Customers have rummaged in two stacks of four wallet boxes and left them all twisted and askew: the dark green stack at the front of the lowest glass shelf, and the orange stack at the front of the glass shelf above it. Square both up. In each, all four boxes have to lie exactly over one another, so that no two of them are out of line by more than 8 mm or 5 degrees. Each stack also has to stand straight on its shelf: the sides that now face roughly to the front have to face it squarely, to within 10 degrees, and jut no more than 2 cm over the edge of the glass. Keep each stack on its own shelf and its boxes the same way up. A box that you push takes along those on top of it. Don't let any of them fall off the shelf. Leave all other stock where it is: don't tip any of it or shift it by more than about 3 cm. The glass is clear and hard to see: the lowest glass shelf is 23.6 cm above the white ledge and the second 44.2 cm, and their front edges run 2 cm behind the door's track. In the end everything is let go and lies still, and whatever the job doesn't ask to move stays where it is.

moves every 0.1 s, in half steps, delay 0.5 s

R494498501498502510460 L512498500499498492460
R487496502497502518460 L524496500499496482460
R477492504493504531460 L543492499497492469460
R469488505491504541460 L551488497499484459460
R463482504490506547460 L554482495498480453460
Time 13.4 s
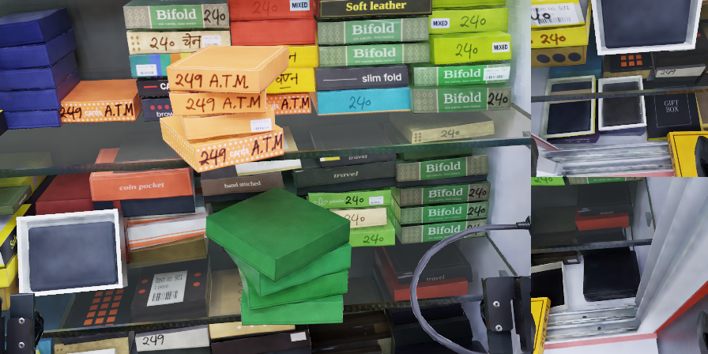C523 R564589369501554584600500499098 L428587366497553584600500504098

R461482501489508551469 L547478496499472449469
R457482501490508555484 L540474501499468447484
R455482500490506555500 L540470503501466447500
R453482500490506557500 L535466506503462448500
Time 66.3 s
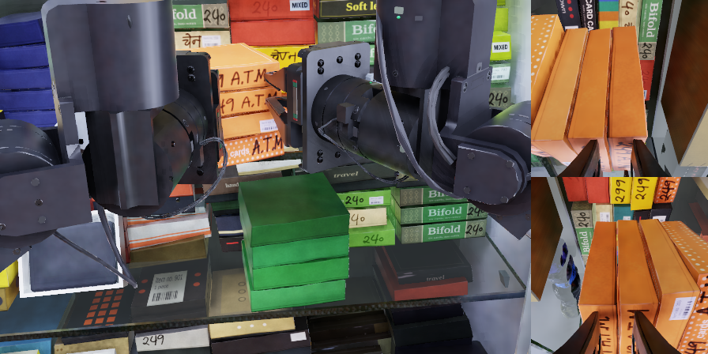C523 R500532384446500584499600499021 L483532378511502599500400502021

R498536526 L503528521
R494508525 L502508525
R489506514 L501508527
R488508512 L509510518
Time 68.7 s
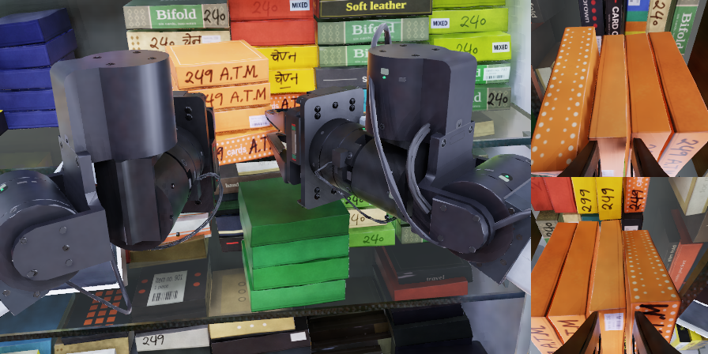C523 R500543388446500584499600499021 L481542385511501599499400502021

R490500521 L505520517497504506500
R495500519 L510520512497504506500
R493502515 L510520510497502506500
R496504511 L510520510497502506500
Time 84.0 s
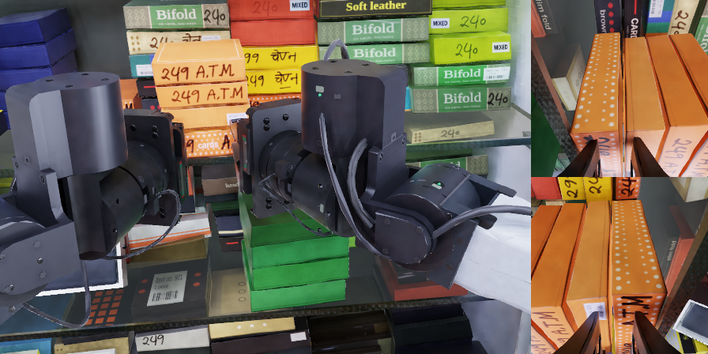C523 R491546390453500588498600499021 L475547389520504598502400503021

R580456447477478482540 L441452433475538506540
R568480449470474476540 L459474434468546509540
R533512461472478477540 L502508454468546509540
R503536470475480479538 L541538473471546505538
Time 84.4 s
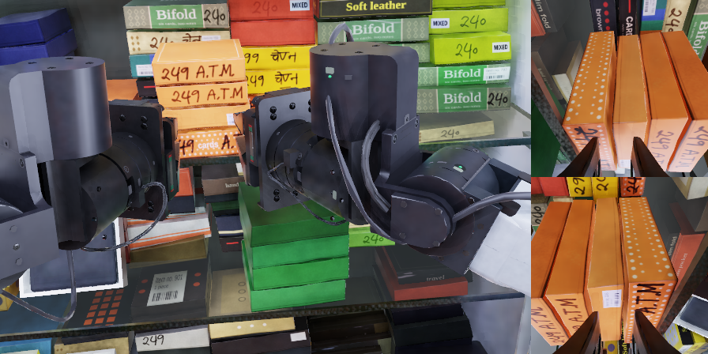C523 R496538387451502587499600497021 L469539385522505597503400505022

R483556481479482482528 L562550480475544502528
R486544489484488485510 L537530484486526500510
R493526491492492490500 L520514487494514499500
R497516491495494493500 L512506492498508500500
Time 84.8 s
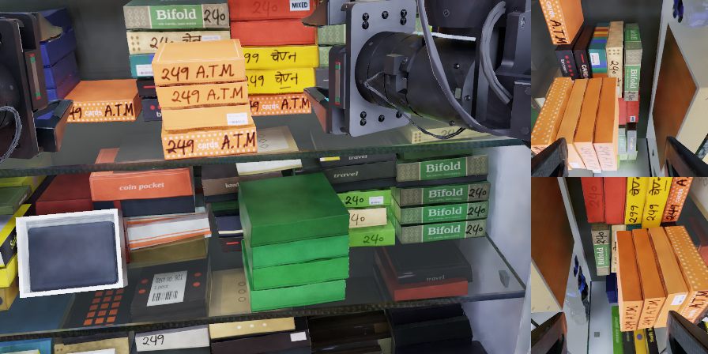C523 R512522381449505586500600494070 L450524376523508597505400507070

R502504488 L507502495
R504496490 L501500496
R505494493
R505494497
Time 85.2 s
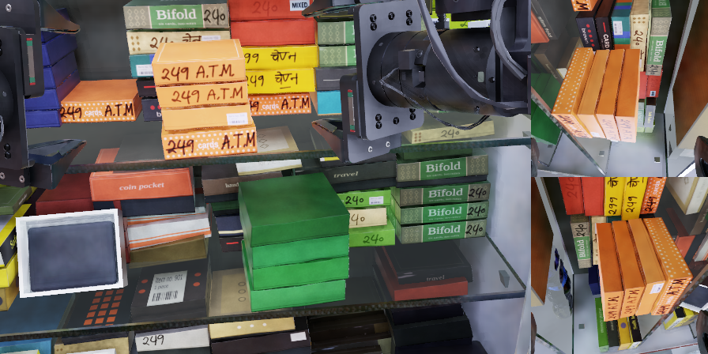C523 R510528380444516582507599485097 L457530374538517591508402516097

R504494501
R502496502
R500496502
R500496502
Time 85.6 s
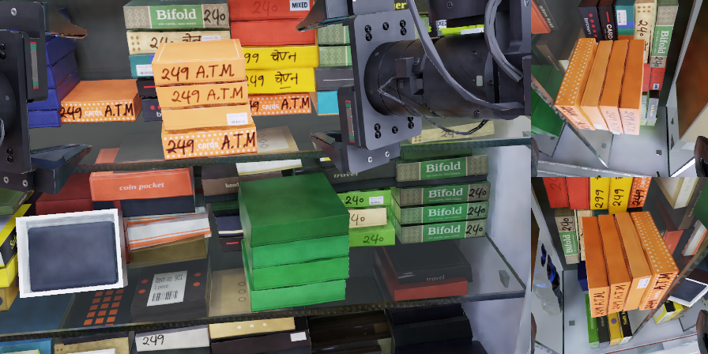C523 R509530379443519580510598483097 L458530374541518589508402516098

R500496502
hold
hold
hold
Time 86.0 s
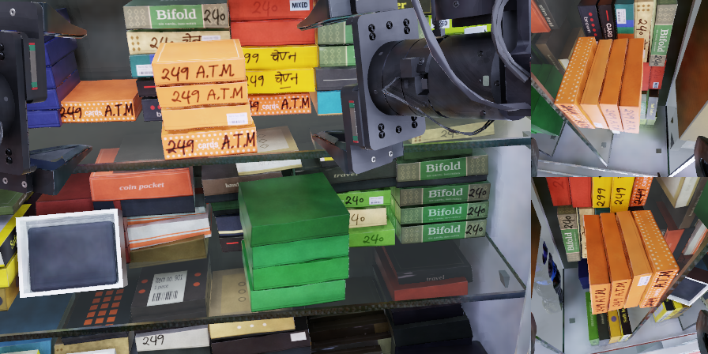C523 R509530378442519579510598484097 L458530373541518589508402516098

hold
hold
hold
hold
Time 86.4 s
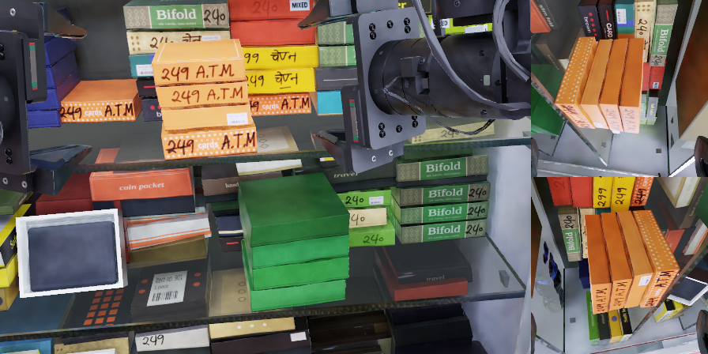C523 R509529378442519580510598484097 L458530373541518589508402516098

hold
hold
hold
hold
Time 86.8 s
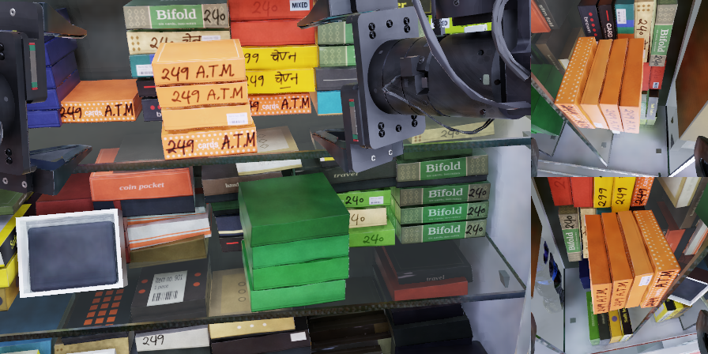C523 R509530378442519580510598484097 L458530373541518589508402516098

hold
hold
hold
hold
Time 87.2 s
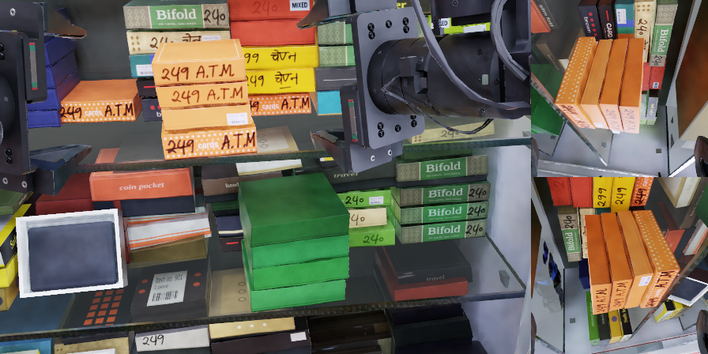C523 R509530379442519580510598484097 L458530373541518589508402516098

done
